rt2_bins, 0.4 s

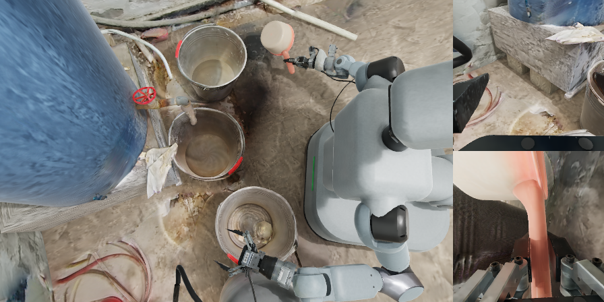R 192 -584 183, 88 -22 -41, -45 -17 -88, 17. L 422 331 544, 93 -26 -27, -27 -96 -2, 101. Camera 408 255 1516, 3 -24 -97, -99 -11 0

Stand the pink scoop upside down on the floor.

0 141 147 105 157 113 128 255 128 128 128 128 128 128 0
